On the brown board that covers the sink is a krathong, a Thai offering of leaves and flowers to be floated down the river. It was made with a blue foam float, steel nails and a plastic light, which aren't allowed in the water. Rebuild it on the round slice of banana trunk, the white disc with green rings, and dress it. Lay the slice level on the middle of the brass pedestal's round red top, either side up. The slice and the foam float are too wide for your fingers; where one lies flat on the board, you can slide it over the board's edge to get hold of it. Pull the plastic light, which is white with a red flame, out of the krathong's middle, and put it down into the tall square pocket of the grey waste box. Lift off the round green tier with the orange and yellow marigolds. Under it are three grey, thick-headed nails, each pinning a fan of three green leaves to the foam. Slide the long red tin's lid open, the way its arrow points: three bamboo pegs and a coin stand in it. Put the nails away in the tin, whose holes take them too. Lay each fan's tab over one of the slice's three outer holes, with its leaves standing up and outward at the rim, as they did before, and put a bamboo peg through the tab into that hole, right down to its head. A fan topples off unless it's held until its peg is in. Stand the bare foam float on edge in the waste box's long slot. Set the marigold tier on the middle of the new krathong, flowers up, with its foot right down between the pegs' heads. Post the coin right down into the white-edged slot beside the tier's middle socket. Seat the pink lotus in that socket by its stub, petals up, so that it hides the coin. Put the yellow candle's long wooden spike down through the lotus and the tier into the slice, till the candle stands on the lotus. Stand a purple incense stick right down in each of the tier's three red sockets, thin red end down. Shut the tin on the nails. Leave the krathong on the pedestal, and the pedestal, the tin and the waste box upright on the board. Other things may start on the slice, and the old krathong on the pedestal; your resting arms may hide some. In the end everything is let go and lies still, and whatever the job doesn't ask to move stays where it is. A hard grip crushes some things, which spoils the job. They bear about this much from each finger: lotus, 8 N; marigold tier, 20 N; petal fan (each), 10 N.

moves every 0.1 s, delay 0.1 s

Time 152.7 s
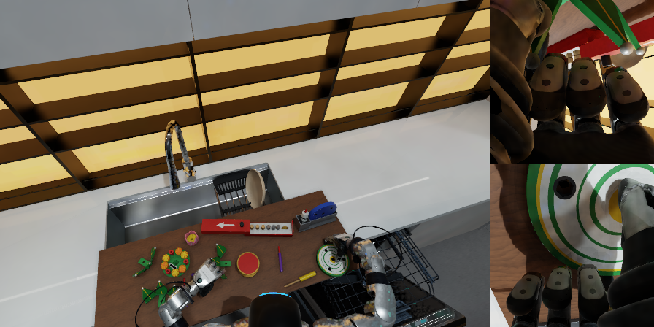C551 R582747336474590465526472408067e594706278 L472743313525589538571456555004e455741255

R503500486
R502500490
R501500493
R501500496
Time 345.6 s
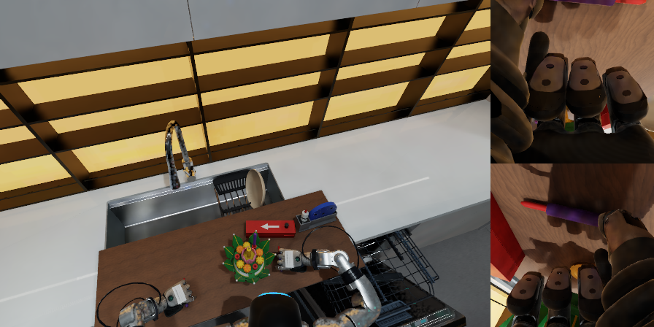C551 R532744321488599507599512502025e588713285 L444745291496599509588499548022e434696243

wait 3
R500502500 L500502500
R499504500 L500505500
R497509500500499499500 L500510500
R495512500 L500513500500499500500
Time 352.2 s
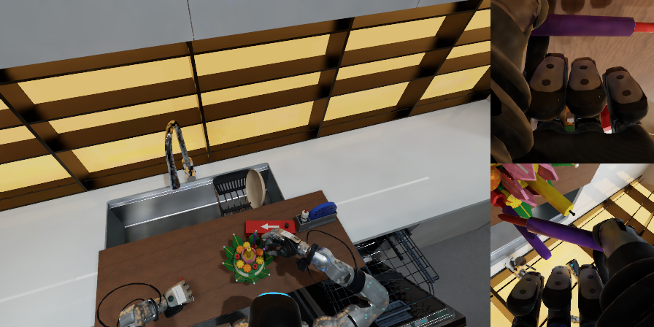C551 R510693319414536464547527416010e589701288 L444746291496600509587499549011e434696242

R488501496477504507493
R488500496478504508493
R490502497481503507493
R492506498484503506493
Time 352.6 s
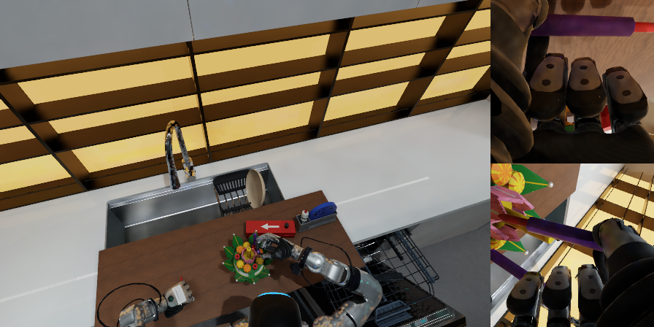C551 R506693316410517459543507410010e587702291 L444746291496600509587499549011e434696242

R495508500490502503493
R497511501495502501493
R499511503
R499511502499501501493
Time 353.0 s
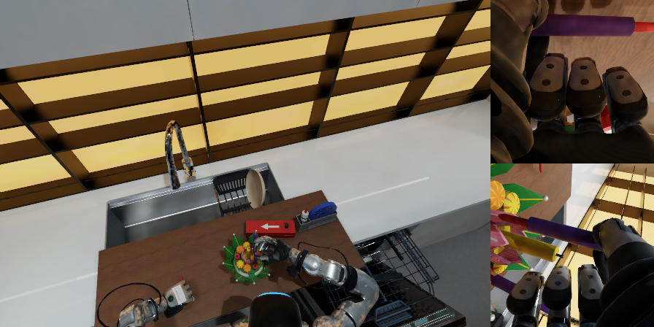C551 R504696315409510459541498409010e585704292 L444746291496600509587499549011e434696242

R499506503e498510500
R499506503
R500506504
R501505505
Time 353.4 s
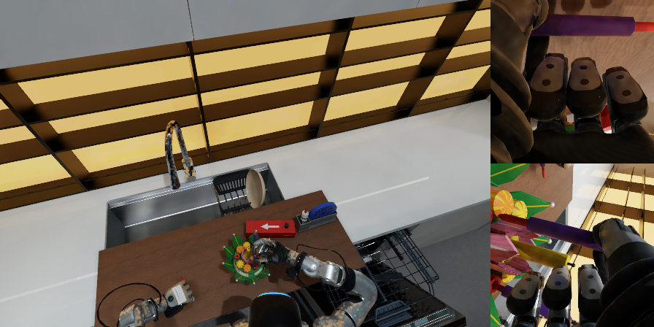C551 R504699315409508459541496409010e585707292 L444746291496600509587499549011e434696242

R500502504
R500500503
R500500503
R500500503
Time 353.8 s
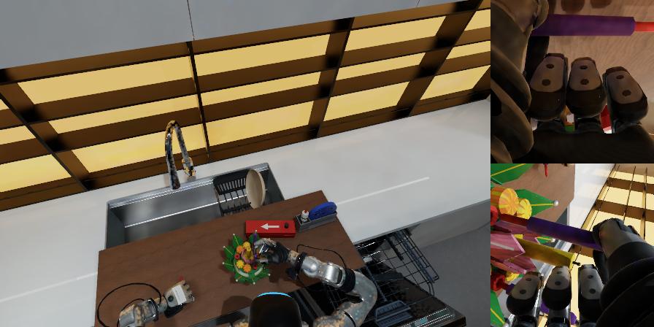C551 R504699315409509459541497409010e585707292 L444746291496600509587499549011e434696242

R500500503
R500501503
R500501502
hold
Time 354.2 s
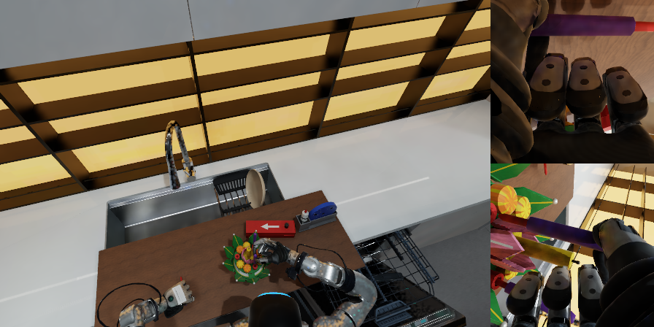C551 R504699315409508459541498409010e585708292 L444746291496600509587499549011e434696242

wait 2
R500501500499500499493
R501502501
R501503500498500498493
R501503500497500498493
R501503500
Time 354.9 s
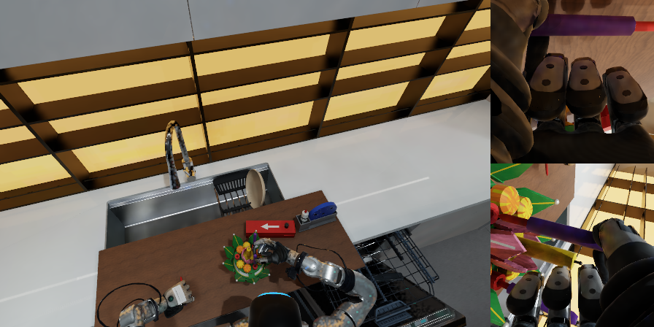C551 R504700315409509459541497409010e585708292 L444746291496600509587499549011e434696242

R501502501
hold
hold
hold
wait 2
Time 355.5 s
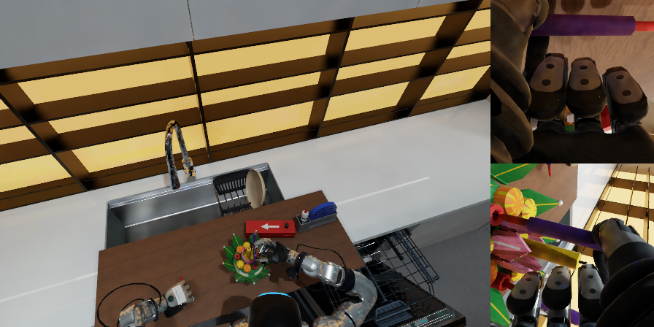C551 R504701316409509459541495409010e585708292 L444746291496600509587499549011e434696242

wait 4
R501501500
R501503500
R501504500
R500506500
R500506500
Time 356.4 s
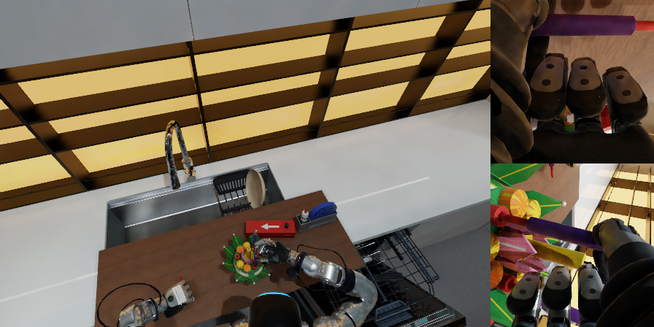C551 R504702316409509459541494409010e586708291 L444746291496600509587499549010e434696242

R500508500
R499507499
R499505499
R499503498
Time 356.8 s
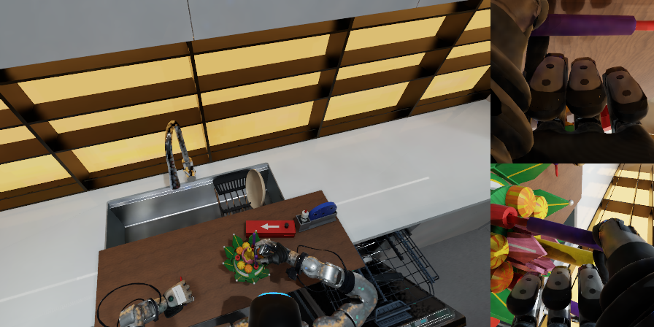C551 R505704316409509460540493409010e586709290 L444746291496600509587499549010e434696242

R499501498
R499501498
hold
hold
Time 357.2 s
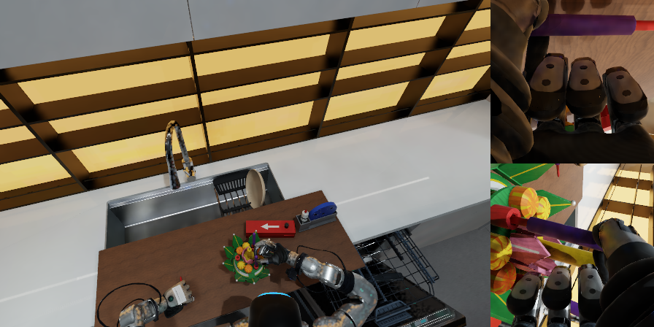C551 R505705316409509460540493409010e586710290 L444746291496600509587499549010e434696242

hold
hold
hold
Le500514499
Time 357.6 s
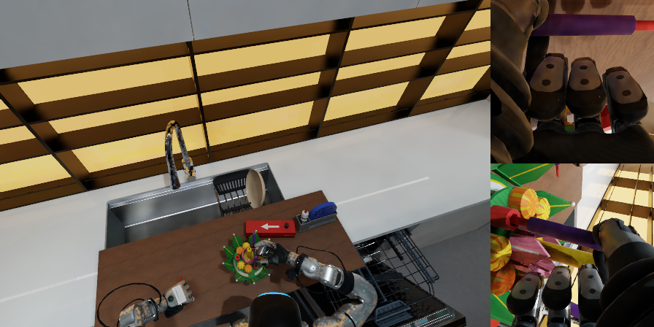C551 R505705316409509459540494409010e586710290 L444746291496600509587499549010e434697242

Le500529499
L500501498e501537502
L500503494496500500493
L500502495497500500493
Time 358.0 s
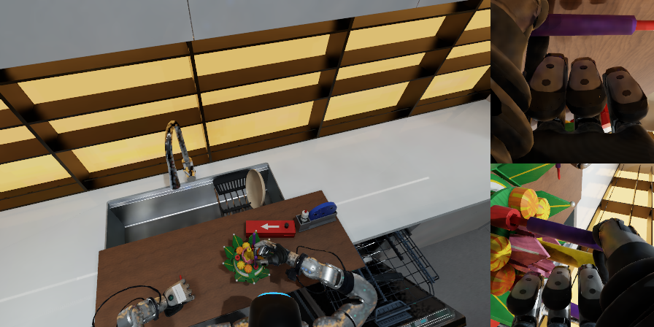C551 R505705316409509459540494409010e586710290 L443746292495599510587499550010e434704242

L501500498
L501499502
L501500501
hold
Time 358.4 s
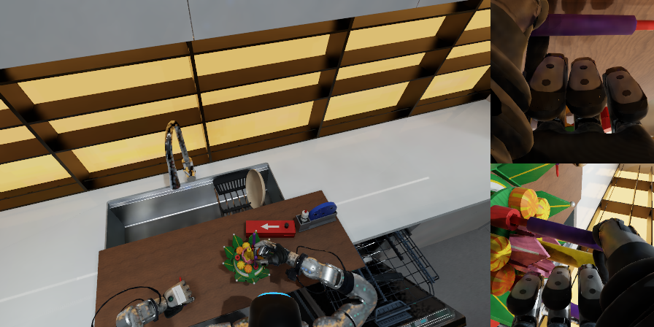C551 R504705316409509459540494409010e586710290 L443746291495600508587500550010e434706242

hold
hold
R500500500500500500515 L502497502503499499493
R500500500500500500515 L504493504505498498493
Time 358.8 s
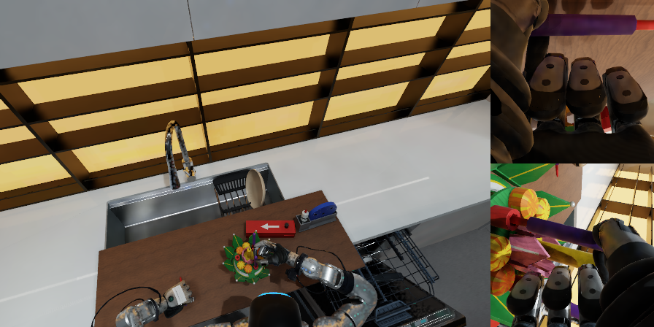C551 R504705316409509459540494409010e586710290 L443746291496600508587500550010e434706242

R500500500500500500509 L510485510511495496493
L515479514516493495493e507494481
L518474517520491494493e510498477
L519471520522491494493
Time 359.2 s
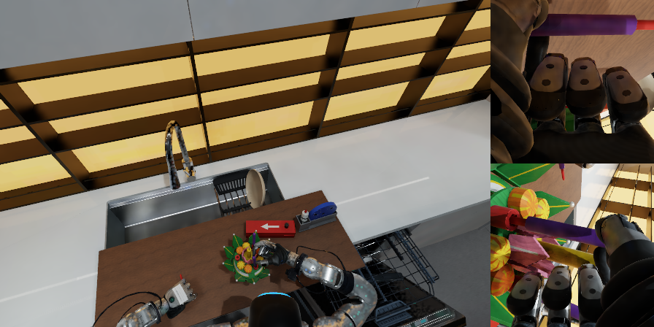C551 R504705316409509459540494409017e586710290 L447742293499598520582490556010e436707238

R502499501 L520469521524491493493
R504498502 L520470519522491494493
R509495505 L519471518522491494493
R513491508 L520470518521491494493
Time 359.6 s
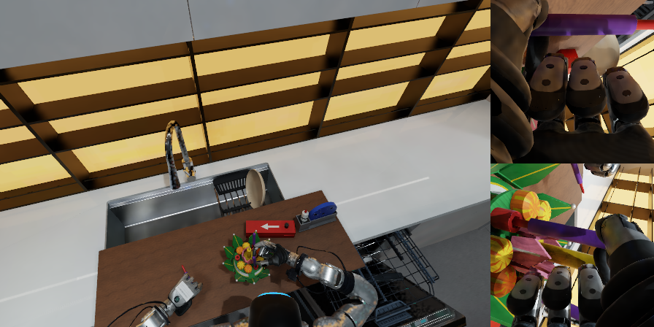C551 R505705315410509458541494409017e587710289 L453733300502589545574468560010e441711231

R520488511501500501500 L520471517521491493493
R525486511502498500500 L520472516521491493493
R532485509503495499500 L521474516519492492493
R535484506504491499500 L521475515517493492493
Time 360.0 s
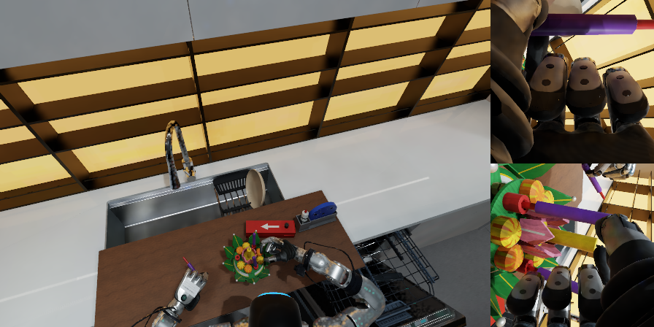C551 R512702318411510456543493410017e590707286 L459722306502574567563447557010e447719228

R537485504505488498500 L521479514511496489493
R537485503506487498500 L520482513506500486493
R530488503506490498500 L520485512500505481493
R523491502504493499500 L520486512497507478493
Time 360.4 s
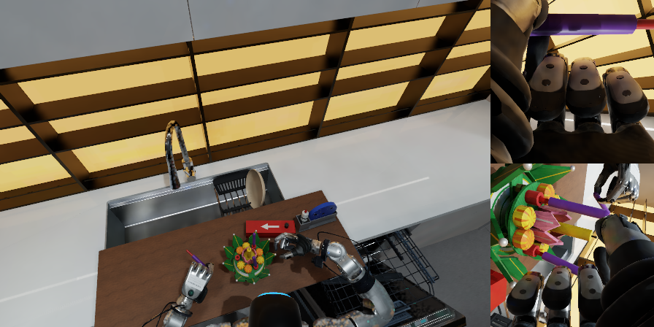C551 R524698318419514444556495417017e593704281 L465715311507564577552432552010e449725231

R512494502503496500500 L519488511494508477493
R506495502 L519488511494509476493
R503496501 L519488511493509477493
R502496501 L518489511493509477493
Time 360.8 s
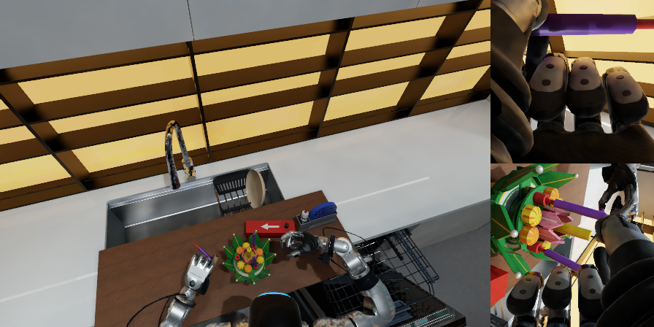C551 R528697319422516440561497420018e593704281 L471710315530563572538423551010e445726237

R502496501 L517490511493509477493e495508521
R502496501 L518490511493509476493e497510522
R501496501 L517490511493509477493
R501497500 L518491511492509477493
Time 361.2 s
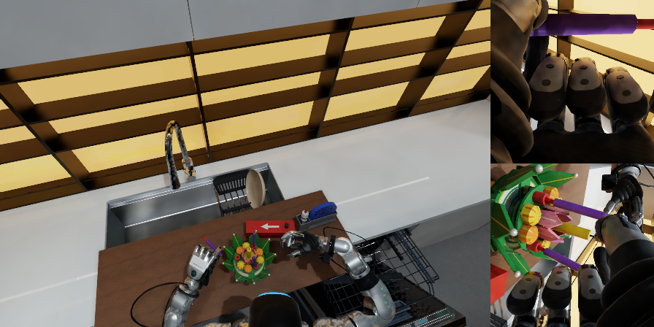C551 R528697319422516440560497420018e593704281 L477704320553555564521418553010e443728245

R500498500 L518490511492509478493
L518490512492509478493
L519490511493510479493
L520490510493510478493
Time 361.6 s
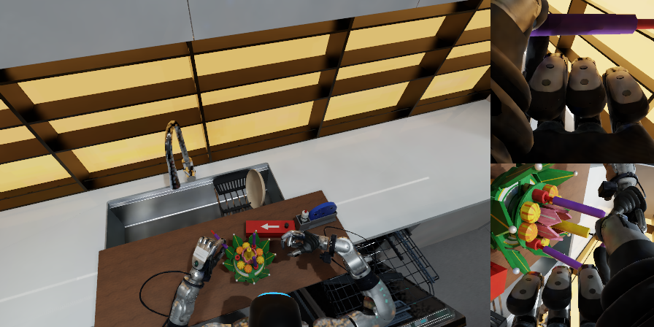C551 R528697319421517441560498420018e593703281 L482700324573543554505419558010e443731253

L518491511493509478493
L518491511493509478493
L517492508491509481493
L515494506488509484493
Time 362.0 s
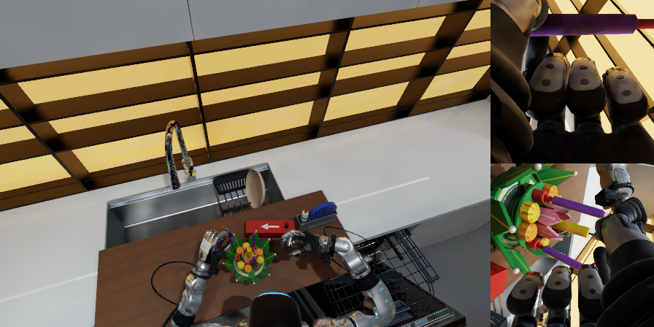C551 R528696319421517441560498420018e593703281 L488695328587525543489424565010e445734262

L511497500484509489493
L509499495482509492493
L506500492480509495493
L505499492480509496493
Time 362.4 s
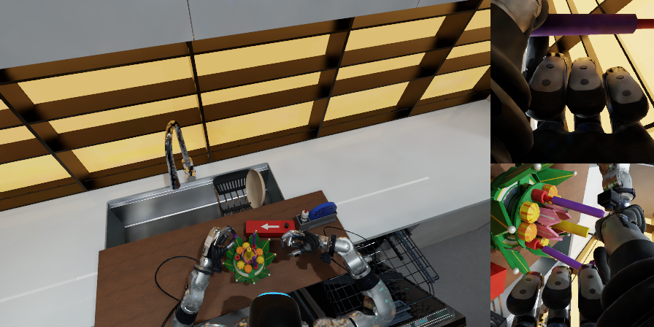C551 R528696319421516441560498420018e593703281 L490694328593519531486441580010e445733266

L505500492479509496493e486482508
L504501492479508496493e486480508
L504501492478508496493
L503500492479508496493
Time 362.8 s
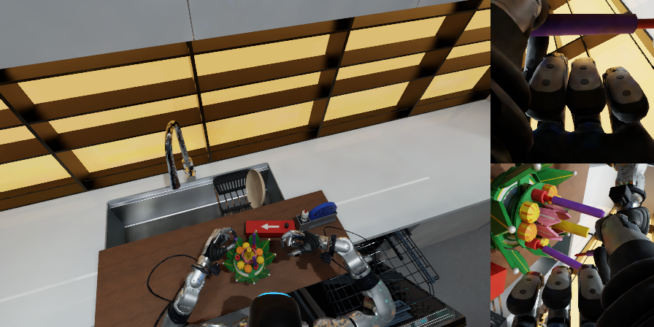C551 R528696319421516441560498420018e593703281 L491694326597521516492465593010e441727269

L502502493478508496493
L500504494477508496493
L500503494477508496493e490479505
L500503494478508496493e490477503
